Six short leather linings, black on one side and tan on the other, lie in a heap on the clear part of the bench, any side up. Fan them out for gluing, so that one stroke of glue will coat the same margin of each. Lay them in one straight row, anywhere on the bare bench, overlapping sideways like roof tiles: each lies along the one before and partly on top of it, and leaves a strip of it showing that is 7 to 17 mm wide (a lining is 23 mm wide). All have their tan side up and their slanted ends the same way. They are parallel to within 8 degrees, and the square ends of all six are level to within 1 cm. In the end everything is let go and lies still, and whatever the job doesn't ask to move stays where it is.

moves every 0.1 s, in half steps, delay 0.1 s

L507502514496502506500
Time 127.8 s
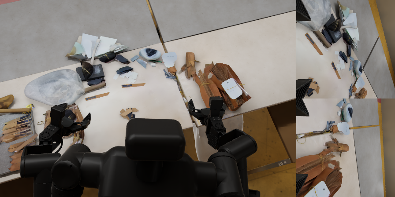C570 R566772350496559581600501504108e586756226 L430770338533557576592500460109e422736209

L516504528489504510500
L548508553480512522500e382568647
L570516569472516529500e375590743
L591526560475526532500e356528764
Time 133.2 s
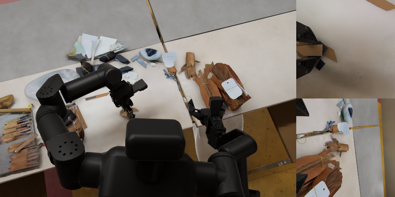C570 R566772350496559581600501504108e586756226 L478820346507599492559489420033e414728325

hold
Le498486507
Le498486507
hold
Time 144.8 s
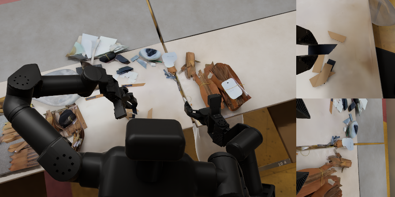C570 R557773348474564573596507528099e600749232 L487802349542590496414539467021e395698321

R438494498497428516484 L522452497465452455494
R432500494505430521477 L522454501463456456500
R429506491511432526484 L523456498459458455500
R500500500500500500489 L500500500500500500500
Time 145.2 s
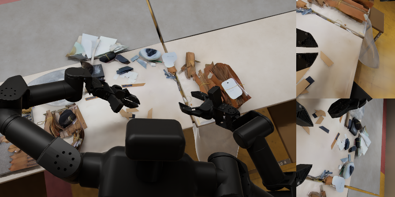C570 R542770348433555549567517572075e617736239 L493792348572569494447549431013e387702313

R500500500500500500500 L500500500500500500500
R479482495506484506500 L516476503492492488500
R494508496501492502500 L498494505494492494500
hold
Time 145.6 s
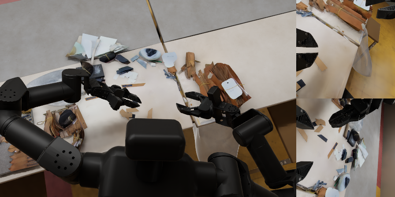C570 R540770347428553545562518576068e619734240 L494791348575566494451548427013e387703311

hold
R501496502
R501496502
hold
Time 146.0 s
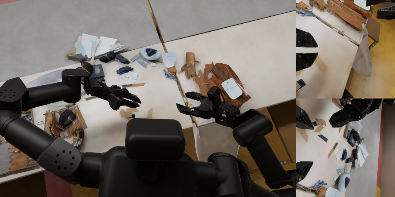C570 R540770347429553545562518577068e619733240 L493791348575566494452548427013e387703311

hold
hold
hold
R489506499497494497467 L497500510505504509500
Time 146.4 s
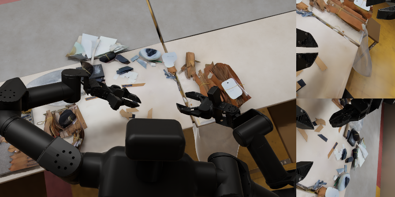C570 R540770347429553546562518576068e619733241 L493791348575566494452548427013e387703312

R478512497495488493467 L494502519511508519500
R461544497492474488474 L490520539519518538513
R446572496488464485490 L484540552524524551512
R443586494487460488500 L484552558523528560519
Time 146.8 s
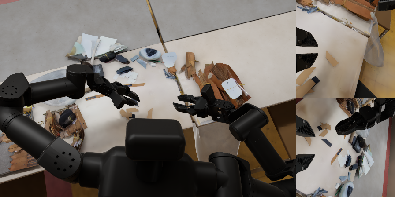C570 R534777346427559534553518583037e620733250 L490795353560580494437543436019e391701316

R439584496488458489500 L482560557522532562513
R453564497490468495500 L484564552517534562518e601508573
R466540501493478498500 L483566548513532561513e611520563
R486520503497490499500 L495552529509522544512
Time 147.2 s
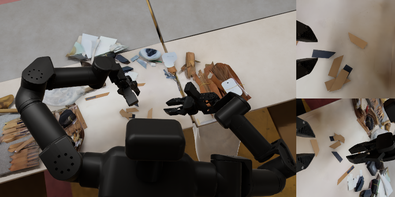C570 R525791344425566510532522592035e617737266 L485807364518598498411515458038e407699330

R492506503 L499536515505516528507
L493520505501508515500
L498508501
hold
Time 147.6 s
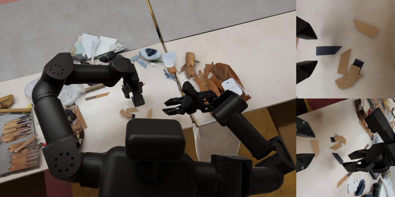C570 R524793345425566508530523593035e616738268 L485813367501600500406500466047e420702336

hold
hold
L501516496500500500485
L502530493500500500485
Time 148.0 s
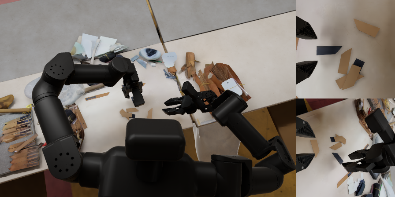C570 R524793345425566508530523593035e615738268 L485814367500600500406500466046e420702336

L499536492501500502488
L500532494501500502495
L499524498
L500520500
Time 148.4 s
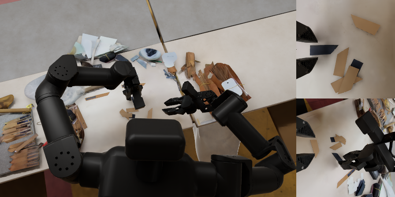C570 R523793345425566508529523593035e615738268 L485820366500600500406500467033e422705336

L500514500
L499510498
L500504500
hold
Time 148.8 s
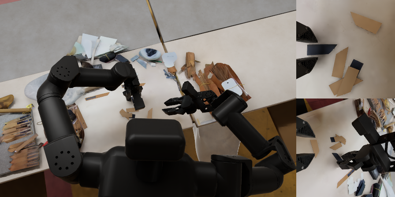C570 R523793345425566508529523593035e615738268 L485822366500600500406500466033e422706336

hold
hold
L500502500500502500481
L500500500500502500481
L500500500500500500485
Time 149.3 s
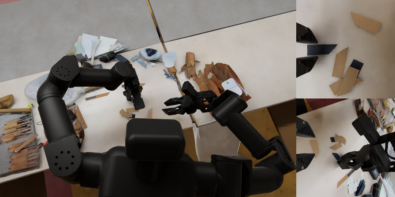C570 R523793345425566508529523593035e615738268 L485822366500600500406500467026e422706336

L500500500500500500492
L500500500500500500492
L500500500500500500492
L500496500
L500490500
L500476500
L499462503
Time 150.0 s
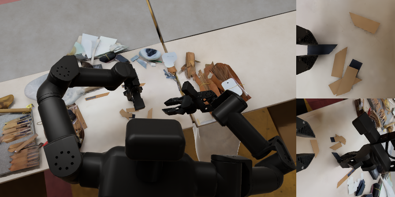C570 R523793345425566508529523593035e615738268 L485821365500600500406499467022e421706336

L506450500499488484490
L512442498497478467490
L509442497492470458490
L512444492489466455490
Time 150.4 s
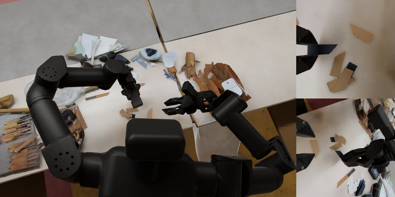C570 R523793345425566508529523593035e615738268 L486812364515599498410512457022e412703332

L513448489486466454490
L515450482484468453490e429522442
L517450481480470454490e440526443
L516452480476470455490
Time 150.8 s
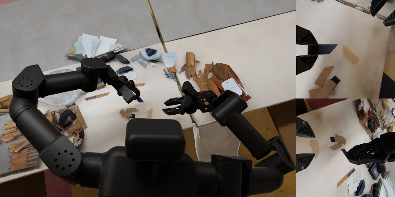C570 R523793345425566508529523593035e615738268 L490802361547588495431533436022e397705322

L518454483474472456490
L515456482474474456490
R500488500503498509500 L517458481472476455490
R500478500508496516500 L516460480468478456490
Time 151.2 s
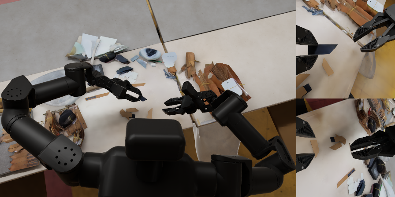C570 R523792345424565508529522593035e616738267 L495792356574567491457537418022e390709314

R504460499516492533500 L518462479466480457490
R501442497523490549500 L519464476466482457490e498544475
R498442501525492555500 L521466476464486457490e505552479
R487444500526494557500 L522466473462488458490
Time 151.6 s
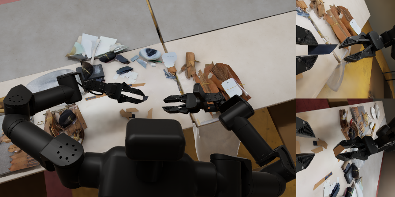C570 R522781345409540509516515598035e615739261 L499784352592537490479525405022e389716310

R467450503528496556500 L528470476464492457490
R456458507527500554500 L528472476465496459490
R453476506514500533500 L524486483473498471490
R457492504502500512500 L518492490483500481490
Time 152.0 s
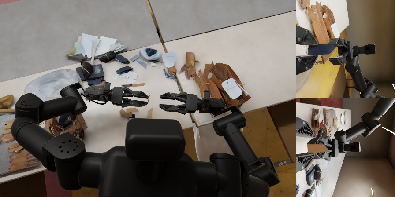C570 R515771345401503510510501600035e605750258 L504777347599507489489504401022e393726308

R476494504 L508494497492500490490
R490496501 L503496501
L499496504
L499494504
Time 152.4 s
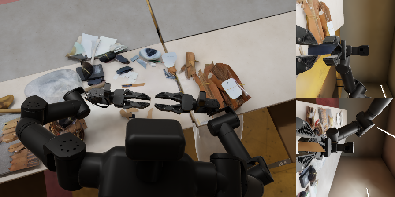C570 R511770346400500510510500600035e601753258 L506777346599500489489499401022e396730308

L499494504
L499494504
L499496503
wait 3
R492500501497502499500
R483502500495502498500
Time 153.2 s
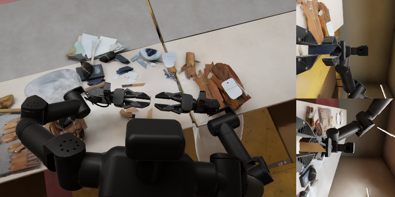C570 R510770346401500510510501599035e601753258 L506777346599500489489499401022e396730308

R475502496
R474502498
R479500501
R485500501
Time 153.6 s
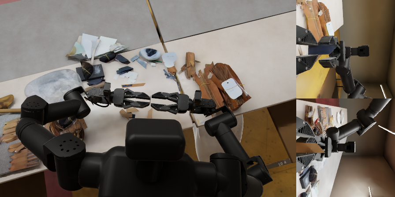C570 R506771346401501511511502599035e600754259 L506776346599500489489499401022e396730308

R492500501500500500479
R496500499500500500479
R500500500500500500483
R500500500500500500493
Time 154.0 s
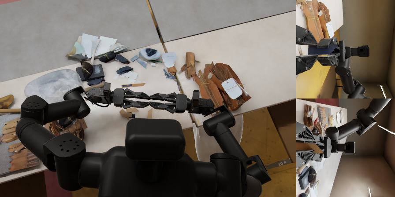C570 R505771346401501511511502599021e599754259 L506776346599500489489499401022e396730308

R500500500500500500493
R500500500500500500493
L500500500500500500514
L500500500500500500512
R502500499 L490500501500500500510
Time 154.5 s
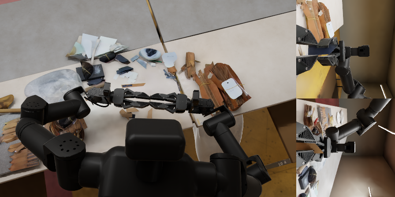C570 R505771346401501511511502599021e599754259 L506776346599500489489499401027e395729308

R504500499 L477500502
R512504498492500501490 L472502504
R518506498485500501490 L475502502
R520518497462500500504 L466506501501500508500
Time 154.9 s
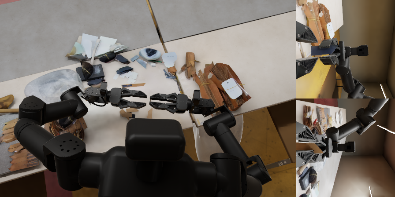C570 R506771346401501511511506599021e600754259 L502776347599500489489500401033e394728307

R518528496441500501500 L456508502501500516500
R514536497432502498490 L454508503504500528500
R511536501430504495490 L460508501504500535500
R506538500431506490504 L461504503504500537500
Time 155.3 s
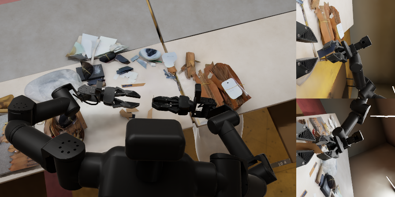C570 R508777345401505511512547587021e604751260 L494779347598515489489499401033e388721304

R505538502433506485500 L462508500504500537500
R504540501435510478490 L464510500504500537505e468458469
R505540507437514471490 L467514497502500537505
R501542504443516465504 L471518495504500537505
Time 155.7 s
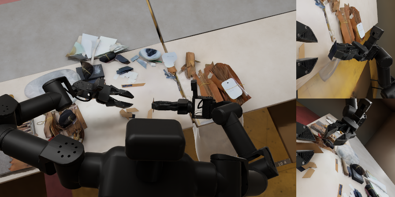C570 R509787345404524511526581552021e604750266 L485782347590542490490498401035e381711299

R501540508448518461500 L473522495504500537500
R498540507456520454490 L479526495504500537500
R498546507458522445490 L485528493506500536500
R500552500459524432504e480496547 L492530490506500536500
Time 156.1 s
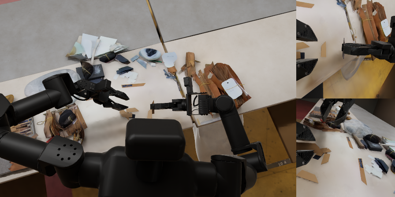C570 R509796346415552510553582521021e597753273 L479788346576565492491498400038e379706297

R502560495459524419500e474496553 L494534489504500537500
R504564486464522409490e458498563 L502534489504502537500
R501562478467518404490e439500574 L507536489504502537500
R500552475473512404504e423498584 L511536488504502535506
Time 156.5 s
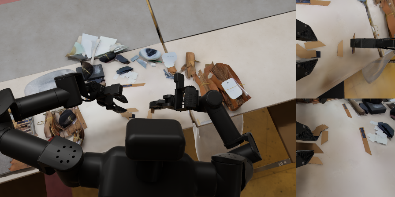C570 R510805348445583509583555497021e592753282 L477796345556583495493499400038e381705302

R495540480482506411500e443458617 L510534486504502535506e545528556
R487524492492500446490 L509526489502502525505e538528542
R506522506499496466490 L513516489501502515500
R505516502499500485504 L504510494499500509500
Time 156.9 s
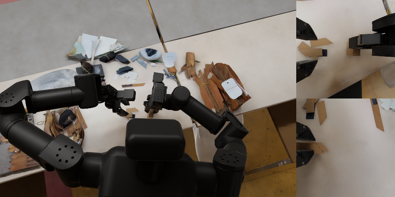C570 R509813345491600500599509489021e582748298 L478802344537593496492499400044e388709312

R503504501 L505502496
R503502501502500499490
hold
R504502499500500500504
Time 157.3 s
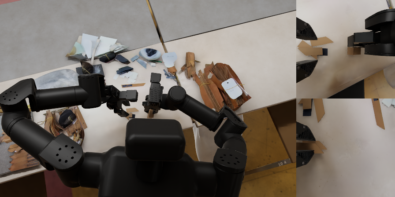C570 R509814345495600501599505489021e581746301 L479803343535594496492499400044e390710313

hold
R502500499500500500490
hold
R500500500500500500504
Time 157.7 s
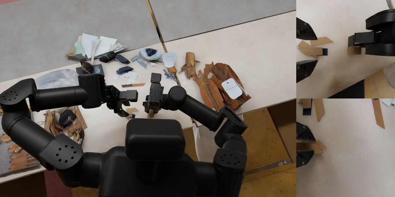C570 R509814345495600501599505489021e582746301 L479803343535594496492499400044e390710314

R502512499
R501524497498498501490
R505530496e505484515
R504528499499498498504e509478520
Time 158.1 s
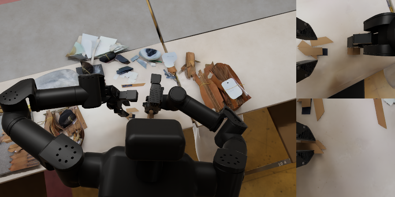C570 R509817345494600500599506490021e582746301 L479803343535594496492499400044e390710314

R508520504
R505514502501500497490
R503506503
R501502502500502500504e504488511
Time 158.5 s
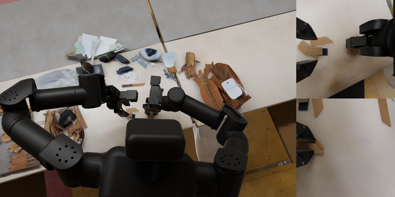C570 R510821345495600500599505491021e583743303 L479803343535594496492499400044e390710314

Re504488511
R504500505501500497490
hold
R497500499498500501504
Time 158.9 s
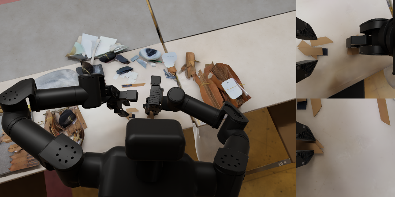C570 R510821345496600500599504490021e583742304 L479803343535594496492499400044e390710314

hold
R501500502500500500490
hold
R500500500500500500504
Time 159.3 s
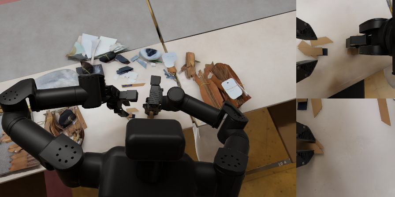C570 R510821345496600500599504490021e583742304 L479803343535594496492499400044e390710314

hold
R500500500500500500514
R500500500500500500508
R500492500500500500506
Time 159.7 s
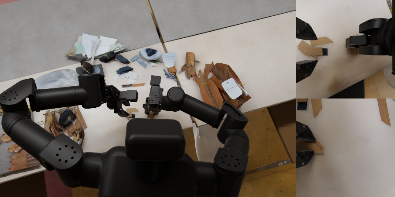C570 R510821345496600500599504490025e583741305 L479803343535594496492499400044e390710314

R500484500e513474519
R506468500e522464522
R517458505
R535446503507476521500 L502506499501500508488
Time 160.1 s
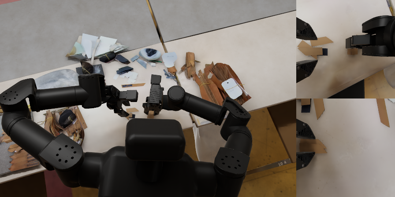C570 R510817344495600499599505490028e587737306 L479803343535594496492499400044e391710314

R551438499512456540500 L504510499501500516488
R584440505518452545500 L509518497502502525490
R585442502523450547500 L510524499504502530500
R585452502527456541500 L513530495504502535500
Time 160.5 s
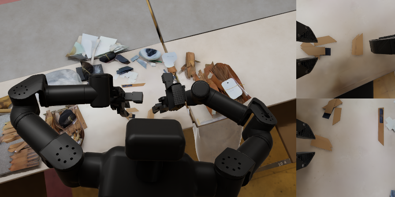C570 R519806343466594503592533522028e605728300 L479806343521598497493499400033e398712321

R562470502519474525500 L511520494501500521500
R547478496516478522500 L513524494501500521500
R537482491514478521500 L500518500501498515500
R556480496519478523505 L511526490499502511500e547508520
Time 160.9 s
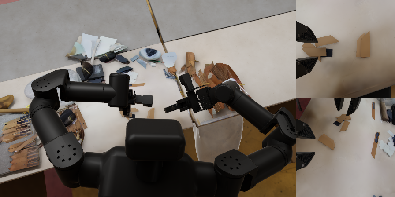C570 R530799344445584506576546547028e618720288 L480810343503600499493499400032e412718329

R540482493517480519505 L499518498501500508500e529494515
R555482494523478524500 L502524499500500513500
R535484492518482521500 L499516504501500510500
R542496487513488512500 L502526495
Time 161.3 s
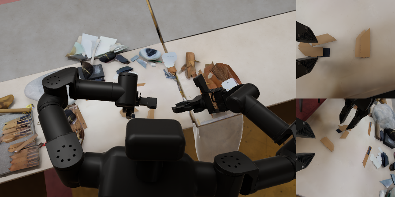C570 R538794344431572508559549564032e625714278 L481814343496600500493499400032e419719332

R526492491513486514500 L499532496499500504500
R523498494507492508500 L498532494e515492507
R511506496 L498526494e512484511
R501504497 L494514506
